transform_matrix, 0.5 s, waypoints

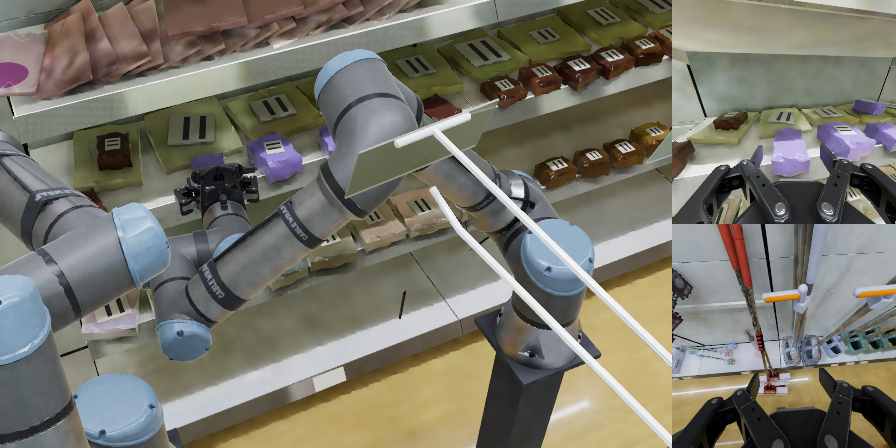R 379 -426 328, 49 -1 -87, -2 -100 0, 87. L -470 -74 69, -96 16 -24, 17 99 0, 88. Camera 716 -355 1080, -66 30 -69, 41 91 0
right matrix: 0.873 -0.020 0.488 0.379 -0.018 -1.000 -0.009 -0.426 0.488 -0.001 -0.873 0.328; gripper: 0.087
left matrix: -0.234 0.166 -0.958 -0.470 0.039 0.986 0.161 -0.074 0.971 0.001 -0.237 0.069; gripper: 0.088

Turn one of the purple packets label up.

left matrix: -0.236 0.105 -0.966 -0.504 0.021 0.994 0.103 -0.068 0.971 0.004 -0.237 0.028
